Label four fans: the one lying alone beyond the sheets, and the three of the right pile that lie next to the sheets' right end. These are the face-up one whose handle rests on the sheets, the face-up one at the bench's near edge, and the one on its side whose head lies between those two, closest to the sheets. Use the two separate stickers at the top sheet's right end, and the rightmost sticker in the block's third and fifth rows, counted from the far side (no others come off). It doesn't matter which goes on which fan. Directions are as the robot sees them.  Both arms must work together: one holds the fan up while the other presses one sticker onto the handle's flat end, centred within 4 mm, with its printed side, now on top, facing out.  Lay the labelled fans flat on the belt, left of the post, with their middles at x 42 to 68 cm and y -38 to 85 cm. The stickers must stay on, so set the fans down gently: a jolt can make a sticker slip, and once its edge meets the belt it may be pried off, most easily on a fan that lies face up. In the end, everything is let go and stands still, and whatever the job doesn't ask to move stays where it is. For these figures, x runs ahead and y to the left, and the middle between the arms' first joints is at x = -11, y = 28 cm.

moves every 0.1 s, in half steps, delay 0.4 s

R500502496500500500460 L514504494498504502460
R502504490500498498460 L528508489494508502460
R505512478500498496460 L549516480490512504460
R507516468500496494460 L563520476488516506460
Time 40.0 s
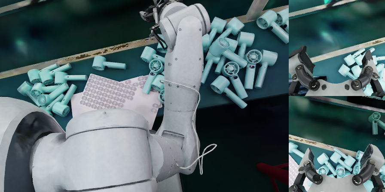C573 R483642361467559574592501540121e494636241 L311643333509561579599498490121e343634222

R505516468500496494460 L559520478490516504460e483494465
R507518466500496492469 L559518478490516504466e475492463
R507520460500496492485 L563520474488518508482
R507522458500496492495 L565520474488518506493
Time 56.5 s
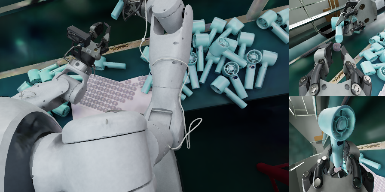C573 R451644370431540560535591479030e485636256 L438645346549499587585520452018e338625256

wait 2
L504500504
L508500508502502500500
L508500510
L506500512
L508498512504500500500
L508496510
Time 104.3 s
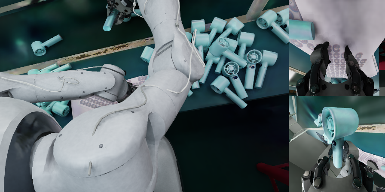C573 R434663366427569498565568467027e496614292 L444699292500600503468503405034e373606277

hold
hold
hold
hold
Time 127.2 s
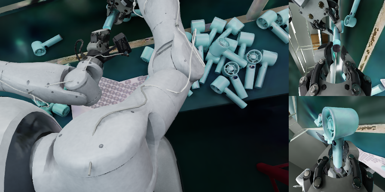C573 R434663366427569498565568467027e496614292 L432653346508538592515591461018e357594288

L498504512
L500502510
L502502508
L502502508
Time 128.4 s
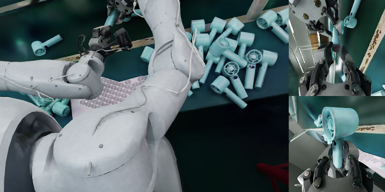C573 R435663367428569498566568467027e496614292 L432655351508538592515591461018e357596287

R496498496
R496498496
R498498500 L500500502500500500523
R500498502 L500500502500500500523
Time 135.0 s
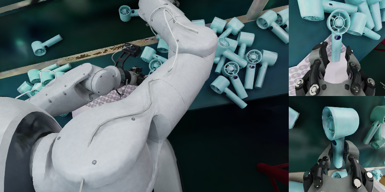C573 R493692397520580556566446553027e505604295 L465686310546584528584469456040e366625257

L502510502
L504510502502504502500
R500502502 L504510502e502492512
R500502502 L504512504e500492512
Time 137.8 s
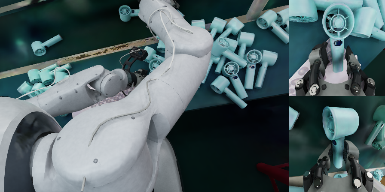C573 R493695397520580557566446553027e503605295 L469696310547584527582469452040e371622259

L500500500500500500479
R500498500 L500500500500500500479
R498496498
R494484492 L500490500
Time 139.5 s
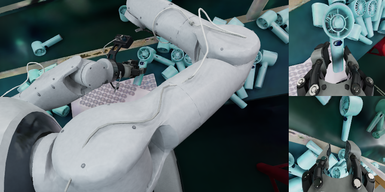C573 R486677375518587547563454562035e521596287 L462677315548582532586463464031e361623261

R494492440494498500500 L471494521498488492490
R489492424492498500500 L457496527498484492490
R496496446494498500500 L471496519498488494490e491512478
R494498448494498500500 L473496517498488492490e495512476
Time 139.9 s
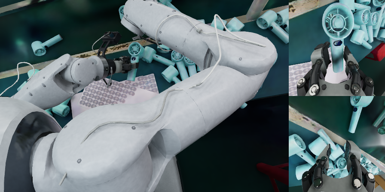C573 R484674363517589542562458566035e527594282 L455676320550579536586457473031e355626257

R494496436492498500500 L469494519496486490490
R491498422490496500500 L459494527496484490490
R496498448494498500500 L473496519498490492490
R496500448492498500500 L473496519500490492490
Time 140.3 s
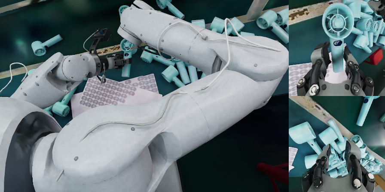C573 R482672352516591539561460568035e530592278 L448676325550578539587454481031e352627255

R494500436490498500500 L465496523498486490490
R491502426490498500500 L455496530498482490490
R491504424490496500500 L453494530498482490490
R491504422488496500500 L453494530496482488490
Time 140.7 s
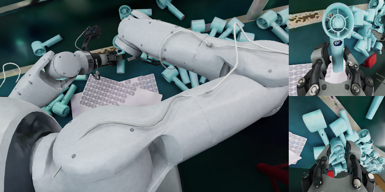C573 R481672341514593534560464571035e533590275 L442675329550576542585449489031e350628252

R494504430490496500500 L457496527496484488490e501508476
R494506432490496502500 L455494530498484488490e503508476
R494508428488496502500 L453494530496482488490
R494506440490498500500 L461492527498484490490
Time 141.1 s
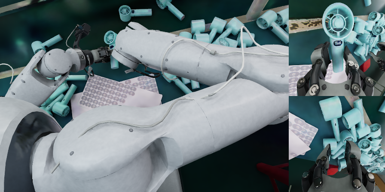C573 R479672327513595528559469575035e535588271 L434674335550573546582443500031e347630248

R494508438490496500500 L455494530498482490490
R492510430490496502500 L449494532496480486490
R496510446492498500500 L457494525496484490490
R496510448490496500500 L455496526496484490490
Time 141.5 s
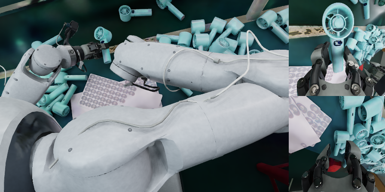C573 R477673314511597522557476579035e537586268 L425673341550571550577438511031e347631245

R492514438488494502500 L449494532496480486490
R492520428486492502500 L439492538495476484490
R494522432486492502500 L443492536493476484490
R494524440486492502500 L449492532493476484490
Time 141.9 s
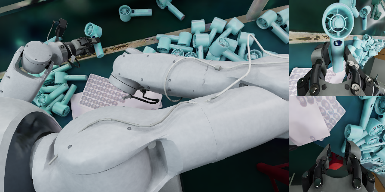C573 R476674303510598516555481581035e538586266 L416672346549569554571433521031e346631243

R494524446486492502500 L453492530493476484490
R493528456486492504500 L457492525493476482490e528504493
R493534462488492504500 L461490525493476482490e532504495
R497534470490490504500 L467492521491476482490
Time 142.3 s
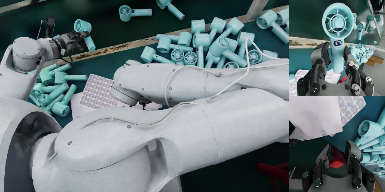C573 R474679289508599506550491586035e539586265 L404670354546565560558427536031e347631242

R497532476490490504500 L471492519491478484490
R500520488494494502500 L482496511496486490490
R498518492498494504500 L486496508496486490490
R496520494500492504500 L486496508494484488490
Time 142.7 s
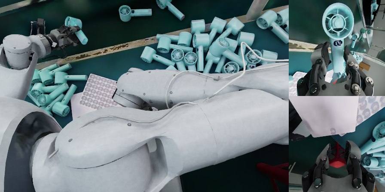C573 R473684282505600500546498589035e539587264 L397668359544564564544423546031e351632242

R502520494500492502500 L488496508496486488490
R500516496500494502500 L490496506496486490490
R500514498500494502500 L490500504494484488490
R498514498 L492496506496486488490
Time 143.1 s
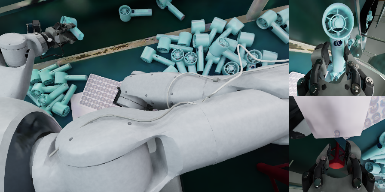C573 R472688280502600497541502591035e538588264 L392667362541563566533423554031e354632242

R500514498502498502500 L492496506494484488490
R498514498 L492498504494480486490
R502510498 L496496504496484488490
R500506498 L498498500496490490490
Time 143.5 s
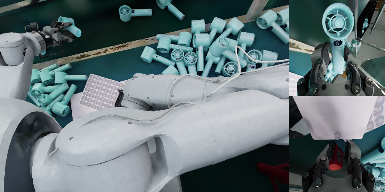C573 R472691280501600497537502593035e538589264 L390667364538563568521423560031e358632242

L500496502498494494490
hold
hold
hold
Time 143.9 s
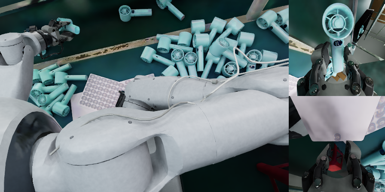C573 R472693280500600498536502593035e538589264 L388666365535563569509424565031e363631242

hold
R498506500
R498512500500498500500
R496512500
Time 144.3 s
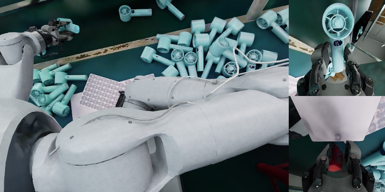C573 R472693279500600498536502593035e538590264 L388666365535563569506425565031e364631242

R496512498
R496512500498498500500
R498510500
R498510500
R498512498
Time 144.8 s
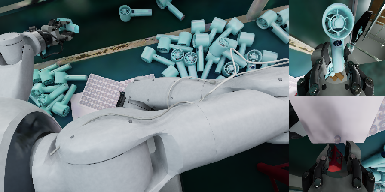C573 R472695280500600498535501594035e537591264 L388666365535563569506425565031e364631242

R498512498
R500508498
R500506500
R500506500
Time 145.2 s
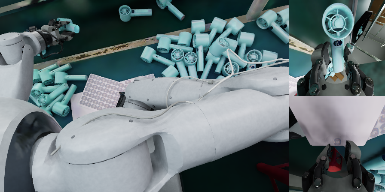C573 R471697280500600498535502594035e536592265 L388666365535563569506425565031e364631242

R500506500
R500504498
R500504498
R500506498
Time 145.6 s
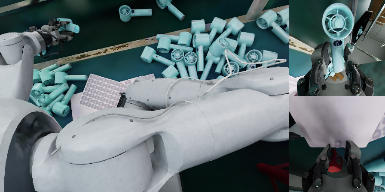C573 R471699280500600498535502594035e536593265 L388666365535563569506425565031e364631242

R500506498
R500500500
hold
hold
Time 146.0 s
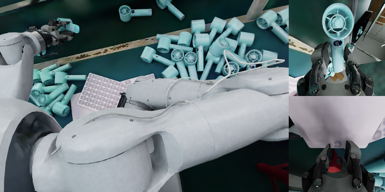C573 R471700280500600498535502594035e536594265 L388666365535563569506425565031e364631242

R500496500
R502494500
R502496500
hold
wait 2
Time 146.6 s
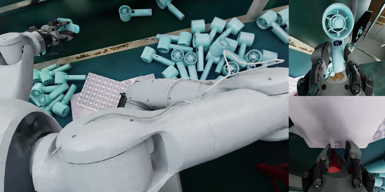C573 R471700280500600498535502594035e536594265 L388666365535563569506425565031e364631242

R500498502500500500480
R500500502500500500480
R500502502500500500487
hold
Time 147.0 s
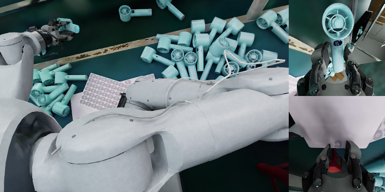C573 R471699279500600497535502594035e536594265 L388666365535563569506425565031e364631242

hold
hold
hold
hold
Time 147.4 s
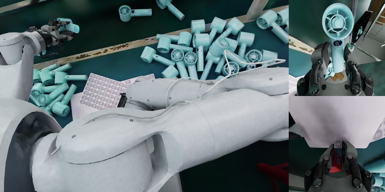C573 R471699279500600497535502594018e536593265 L388666365535563569506425565031e364631242

hold
hold
hold
hold
R500492500
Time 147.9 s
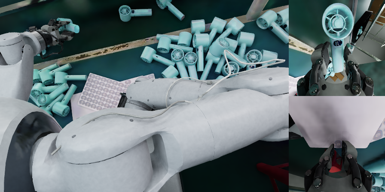C573 R471700279500600497535503594018e536594265 L388666365535563569506425565031e364631242

R502484500
R498464504498504504500
R494448508498508506500
R481432531500514512500
R470422545499518518500
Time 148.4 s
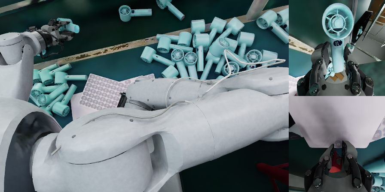C573 R471699280500600497535502594018e536593265 L388666365535563569506425565031e364631242

R456422568499520520500
R449428576501522520500
R450444572503518518500
R454456562501514516500
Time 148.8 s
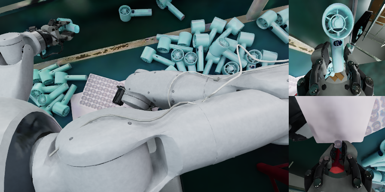C573 R467686284491599495543508590018e538587265 L388666365535563569506425565031e364631242

R458462555501514516500
R456464556501514516500
R456468554500514514500
R458470551500514514500
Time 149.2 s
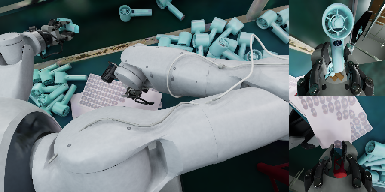C573 R459676296479598496552514584018e538585266 L388666365535563569506425565031e364631242

R456470552501514516500
R456470554501516516500e484526513
R460474547500514514500e484528511
R457480541499514516500
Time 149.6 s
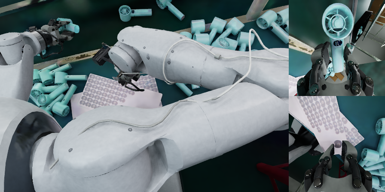C573 R449668307467595499559521578018e536588270 L388666365535563569506425565031e364631242

R456480546499516518500
R463482539500514514500
R463482539500514514500
R456478546501516518500
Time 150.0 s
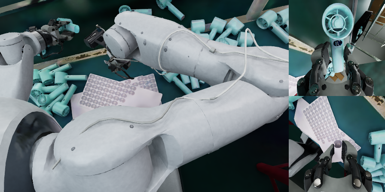C573 R442663317458591503564527572018e534591273 L388666365535563569506425565031e364631242

R467484535500512514500
R467486535500514514500
R459484543501518520500
R452486546501520524500
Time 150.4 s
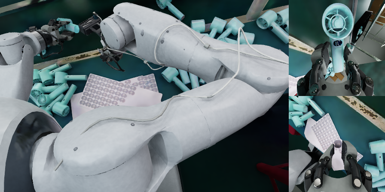C573 R434660325449586508568534565018e531595275 L388666365535563569506425565031e364631242

R455490542501520522500
R457494537501518522500
R459496535501518524500e478540493
R463500529501520524500e478542487
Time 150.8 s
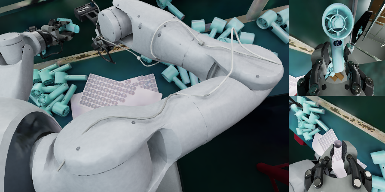C573 R426656335440578516570542558018e527598277 L388666365535563569506425565031e364631242

R465504523501518524500
R467508519499518524500
R471510517499516522500
R482510505498510514500
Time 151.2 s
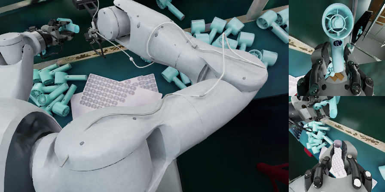C573 R418653344431567527570552549018e524604277 L388666365535563569506425565031e364631242

R484510503500510514500
R484508507503512516500
R484512503500510514500
R486510500498508514500
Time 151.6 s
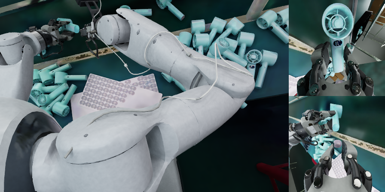C573 R413654349425555537566562542018e520610275 L388666365535563569506425565031e364631242

R488508500498508514500
R490510500500508512500
R490510498500506508500
R490510498498504506500
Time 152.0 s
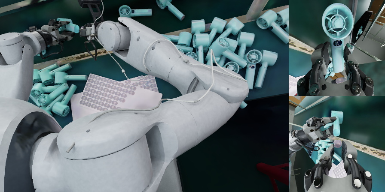C573 R410654351423547544563568538018e518614273 L388666365535563569506425565031e364631242

R492506498
R494504498
R496504496
R498502496
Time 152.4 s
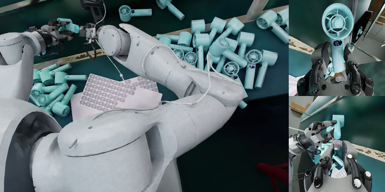C573 R408656352422541548560572535018e516617271 L388666365535563569506425565031e364631242

R500502496
R500502496
R498502496
R500502496
